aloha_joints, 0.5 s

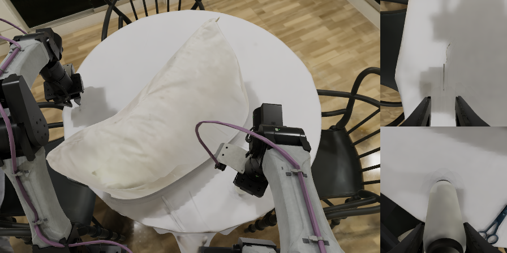R joints -4 72 47 -64 -2 -67, 189 -206 107, 2 4 -100, 89 -45 0, 33. L joints 13 134 110 -66 0 -6, 437 300 46, -1 0 -100, 33 -94 0, 21. Camera 1 -67 771, 45 1 -89, 2 -100 0
[0.222, 2.335, 1.912, -1.155, 0.001, -0.112, 0.24, -0.069, 1.254, 0.822, -1.121, -0.039, -1.171, 0.37]

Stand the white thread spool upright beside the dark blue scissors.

[0.222, 2.335, 1.912, -1.158, 0.001, -0.112, 0.22, -0.067, 1.266, 0.769, -1.054, -0.040, -1.169, 0.31]
